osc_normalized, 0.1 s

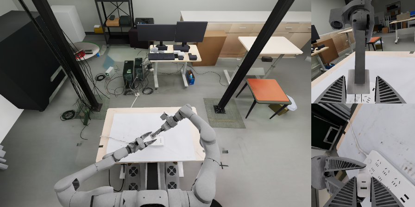R 503 -17 137, -25 69 -68, 53 -49 -69, 31. L 492 -4 136, 58 -76 -30, -81 -52 -25, 65. Camera -43 -5 1260, 62 -2 -78, -2 -100 1

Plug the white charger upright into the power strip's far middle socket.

[0.000, 0.000, 0.000, 0.000, 0.000, 0.000, 1.00, -0.001, -0.001, -0.002, 0.004, 0.002, -0.001, -0.16]
